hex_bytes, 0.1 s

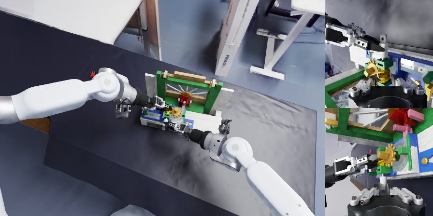R 16 770 306, -78 39 49, 40 91 -9, 16. L 22 769 372, 71 70 6, -70 70 15, 33. Camera 898, 0 90 44, 100 0 0

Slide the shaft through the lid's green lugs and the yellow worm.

8177FF80B800800800FFF800800800800800800A61
